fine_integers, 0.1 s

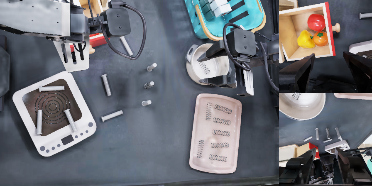R -9 -83 148, -5 64 -77, -99 7 12, 45. L 62 216 125, 20 -9 -98, -97 -18 -18, 53. Camera -120 202 715, 10 -22 -97, -3 -97 22
-874,-8338,14833,-17447,19562,7568,4516,6189,21586,12540,-23498,19670,-3303,5258

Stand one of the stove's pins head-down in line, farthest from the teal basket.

-2306,-11465,15442,-18521,19020,7249,4064,4222,21955,12520,-23127,19830,-1832,4506
